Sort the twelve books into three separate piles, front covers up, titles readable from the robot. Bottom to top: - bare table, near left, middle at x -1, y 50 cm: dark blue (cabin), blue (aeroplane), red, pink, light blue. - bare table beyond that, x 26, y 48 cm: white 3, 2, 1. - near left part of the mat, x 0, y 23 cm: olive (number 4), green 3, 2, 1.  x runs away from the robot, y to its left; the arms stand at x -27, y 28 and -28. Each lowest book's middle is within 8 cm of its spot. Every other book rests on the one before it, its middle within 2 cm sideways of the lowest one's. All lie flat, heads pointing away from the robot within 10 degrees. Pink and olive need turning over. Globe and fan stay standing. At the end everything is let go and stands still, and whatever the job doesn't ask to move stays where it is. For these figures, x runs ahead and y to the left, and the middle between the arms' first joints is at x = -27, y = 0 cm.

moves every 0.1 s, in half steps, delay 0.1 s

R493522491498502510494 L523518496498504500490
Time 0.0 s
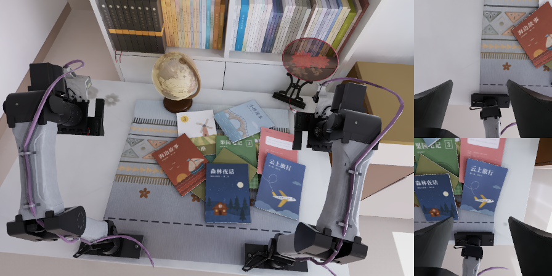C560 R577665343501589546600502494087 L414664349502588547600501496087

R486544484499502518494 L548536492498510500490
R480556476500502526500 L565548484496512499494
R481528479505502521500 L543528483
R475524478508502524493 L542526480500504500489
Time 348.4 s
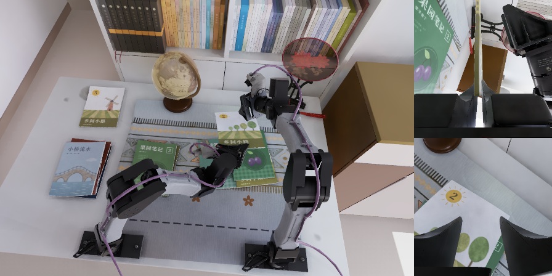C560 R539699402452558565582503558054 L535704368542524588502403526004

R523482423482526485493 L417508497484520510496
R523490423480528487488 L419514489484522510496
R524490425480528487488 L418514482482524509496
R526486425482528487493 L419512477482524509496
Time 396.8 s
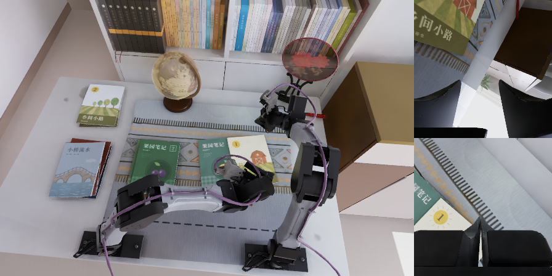C560 R552718401434549557566502575000 L559717335546555570535416543060

L503568509506494499500
L494550513504496501500
L493532517
L491536519500496500500
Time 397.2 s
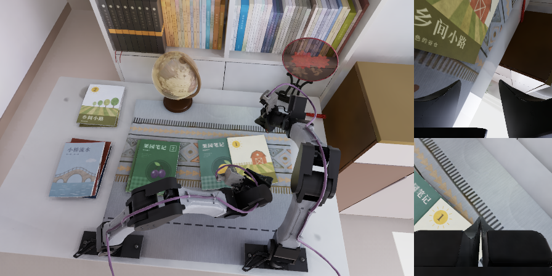C560 R552718401434549557566502575000 L560727336546551572531414541060

L489542518
L487538520
L486526522498498500500
L486522522
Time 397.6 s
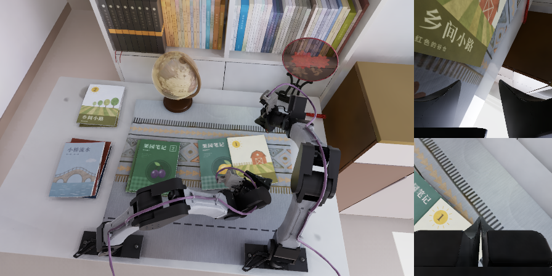C560 R552718401434549557566502575000 L560732336546552572532414541060

L488522522
L489526518
L489530516
L489526516
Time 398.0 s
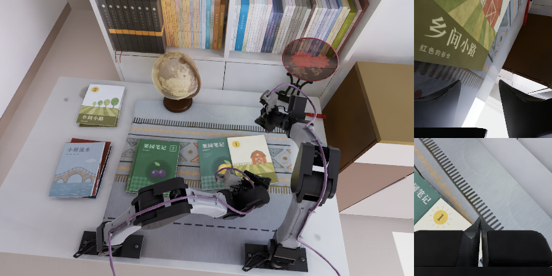C560 R552718401434549557566502575000 L560734338546551573530414541060

L490520514
L488518512
L488516512
L488516512
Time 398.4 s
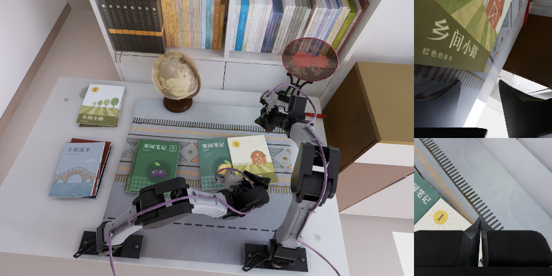C560 R552718401434549557566502575000 L560735338546551573530414541060

L488516512
L488516512
L488516510
L489516506
L489516504
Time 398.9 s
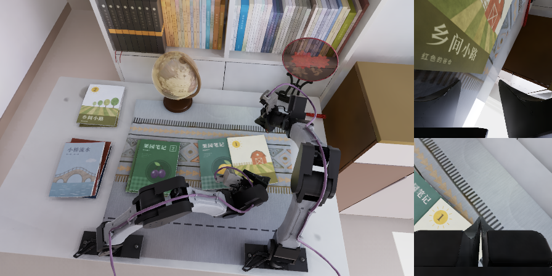C560 R552718401434549557566502575000 L560735339547551572529414542059

L489514502
L489514502
L488510510499498504500
L487506518
L483504542498496502500
L481508556496496501500
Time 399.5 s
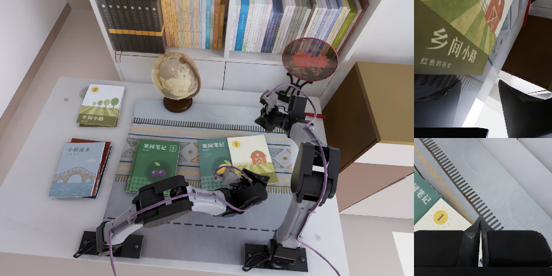C560 R552718401434549557566502575000 L559735341547551572528414543059

L482512558498496502500
L488510539
L493512531
L495510528
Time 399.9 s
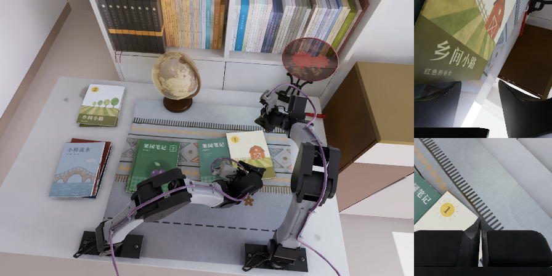C560 R552718401434549557566502575000 L557735348546552572526415545059

L495508532
L495512534
L495512534
L497510532
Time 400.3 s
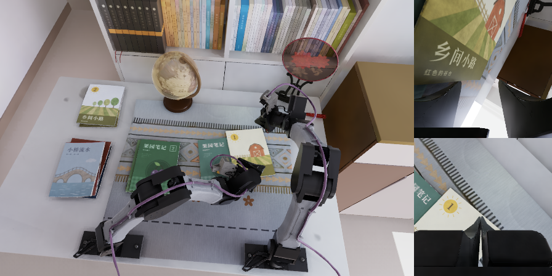C560 R552718401434549557566502575000 L556735352547552572526415545059

L495508530
L496510526
L496510522
L497510520
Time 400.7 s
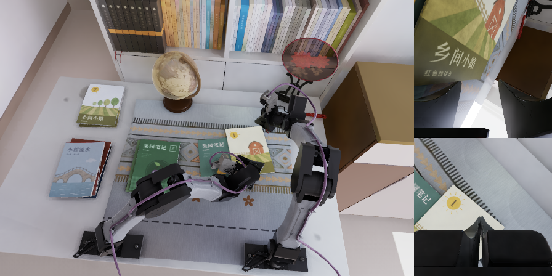C560 R552718401434549557566502575000 L556735354547552572526415545059

L497510518
L497510516
L497510516
L497510516
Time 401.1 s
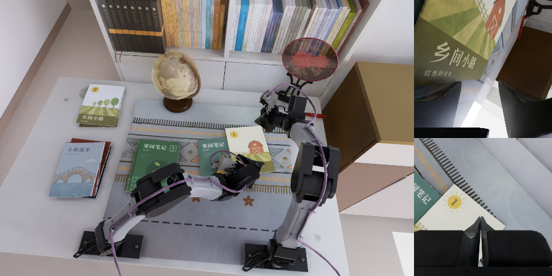C560 R552718401434549557566502575000 L556735355547552572526414545059

L500500500500500500500
L500500500
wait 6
R471512501500492500500
R444522505500486500500
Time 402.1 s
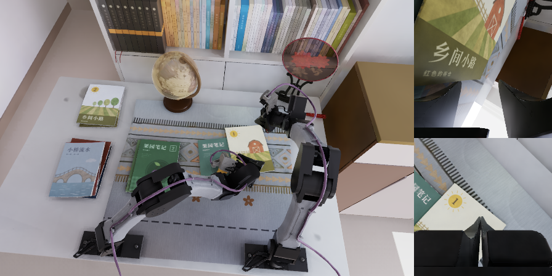C560 R550719401433549556565502576000 L556735355547552572526414545059

R438526506498484502500
R426526506500482502500
R431514511504482501500
R436508510504484501500
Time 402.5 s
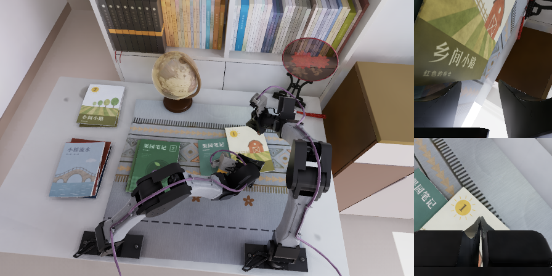C560 R540725401429550549559504581000 L556735355547552572526414545059

R456500509504488501500
R464498508504490501500
R468498509506490501500
R466500507506490501500
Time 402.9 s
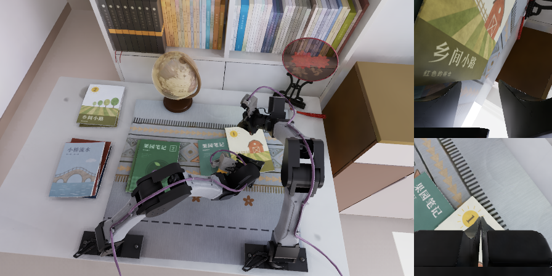C560 R534727401427550546555504583000 L556735355547552572526414545059

R465500504504490501500
R469498503504492503500
R475496506504492503500
R477496504504492503500
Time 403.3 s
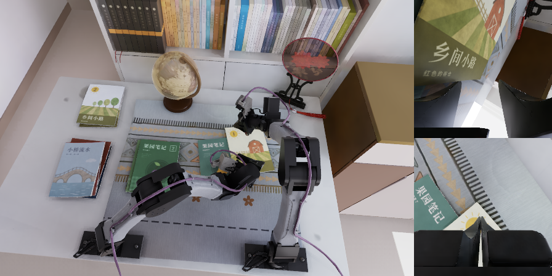C560 R530728401425550543552504585000 L556735355547552572526414545059

R477496504504492503500
R475496504504492503500
R479492505504494503500
R485490506504494503500
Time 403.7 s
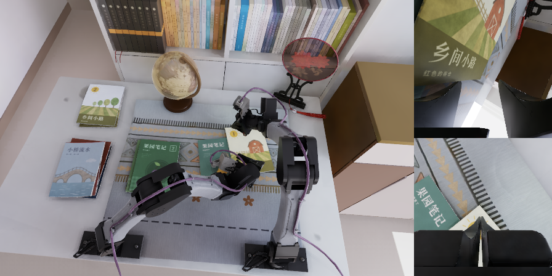C560 R527730401424550542551504586000 L556735355547552572526414545059

R489488504504496503500
R491488505
R491488505
R491488503
R491490503
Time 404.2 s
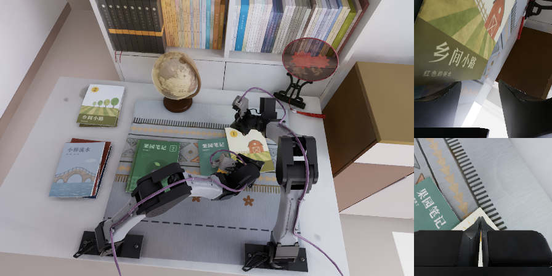C560 R527729402424550542550504587000 L556735355547552572526414545059

R494494501
R496496501
hold
hold
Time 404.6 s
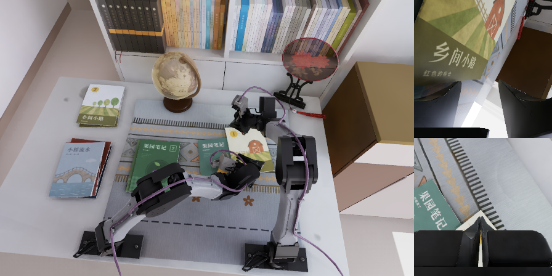C560 R526728402423549541549504587000 L556735355547552572526414545059

hold
R502530502 L491500492
R502560502502500498500 L484496487500500502500
R503572496 L480496487
R505586485492500497500 L473498479
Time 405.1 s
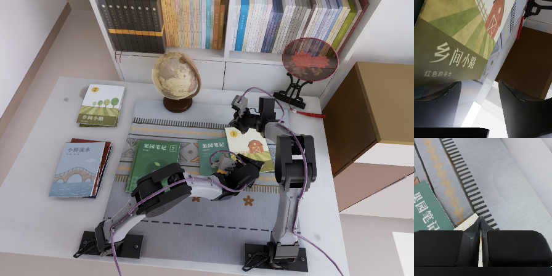C560 R526732405423546543549500587000 L556735355547551572525414544059

R504590478490500496500 L468498474499502506500
R504586474490500496500 L474502475499502506500
R505584468488500496500 L485506481
R508576463485502495500 L490508484
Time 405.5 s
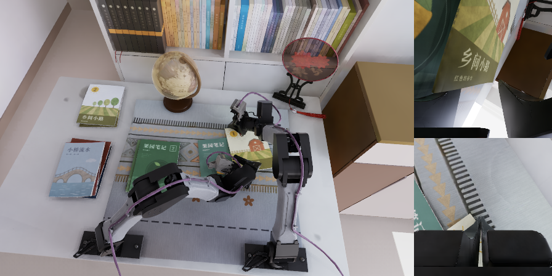C560 R525737407422544545548496588000 L553735354547551572525414545059

R509574459483502495500 L491508482
R509572457481502495500 L489508482499502506500
R509572457479502494500 L489508482499502506500
R509572457479504494500 L490508484499502506500
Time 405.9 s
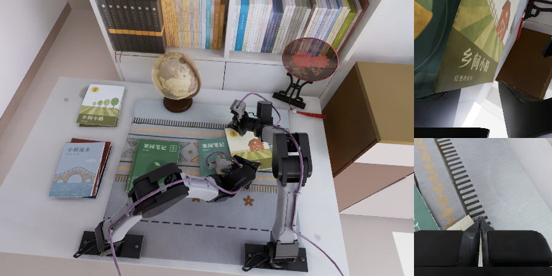C560 R525738407422543545547495588000 L553735354547551572525414545059

R509572457479504494500 L490506484499502506500
R509570455479504494500 L497506495499502506500
R509570455479504494500 L505506507499502506500
R510570453479504494500 L517504523
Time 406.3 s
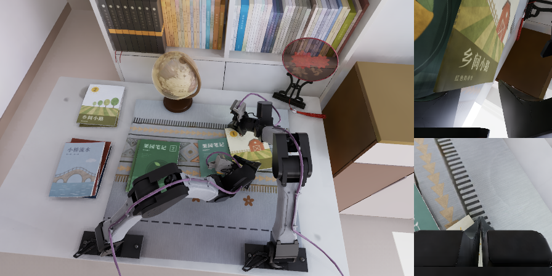C560 R525738407421543545547494588000 L553735354547551572525414545059

R510570453477504494500 L526502539
R510570453477506494500 L524492536507500495500
R510568453477506494500 L518484529514500490500
R512570451474506496500 L505478529521496485490
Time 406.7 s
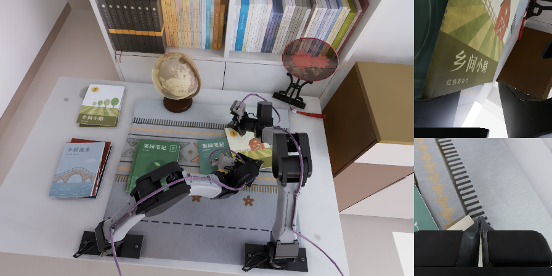C560 R525737407421541545546491588000 L557735356549551571525414544059

R512572451472506495500 L497470528523492482489
R514572450472508495500 L491466533526488478477
R514572450472508495500 L490460539528486476483
R514572450470508495500 L485470540528482478474
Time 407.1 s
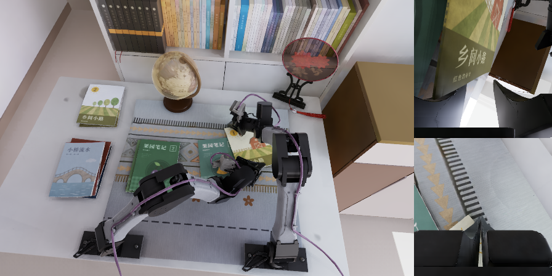C560 R525737407421541545546491588000 L559733355557537574514407535034

R514570450470508495500 L483474544526480480482
R514564452470508495500 L480480545521480485474
R514558452470508495500 L480478547516480486482
R513540456470508495500 L478474549512478490495
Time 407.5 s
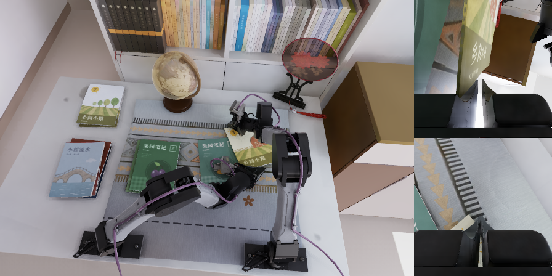C560 R525737407421541545546490588000 L560733354560525576506404527000

R513524460470508495500 L475472551508478491500
R512496463472508495520 L475464551506478491500
R511468469478508496520 L476454549506478489500
R509460479486506498516 L478450545504480487500
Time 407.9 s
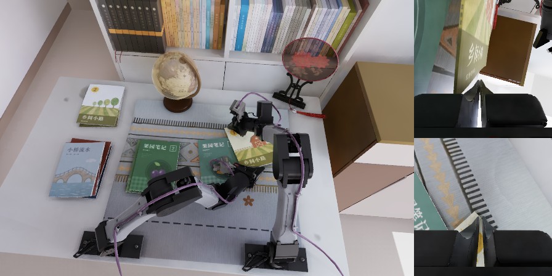C560 R525736404422547541546499589019 L558733356557524578505404526000

R508442491492506499514 L484438534504484487500
R508420499498506498513 L500426512505492485500
R507398507504506499520 L509414497505498485500
R505374517512506498513 L509402495505498483500
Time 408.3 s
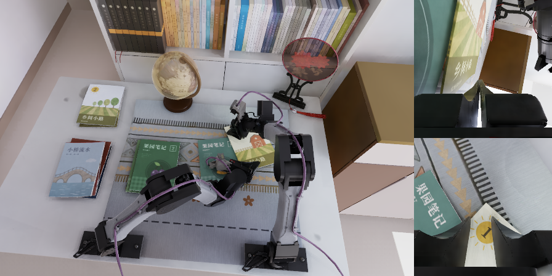C560 R526735399423552536547509588038 L554733361552525582505404526000

R504380525518504499507 L513400496507498481500
R504372527520504499513 L515380492507500481500
R503374519516504501513 L512370486507500485500
R503368517514504500520 L513354480509502485500
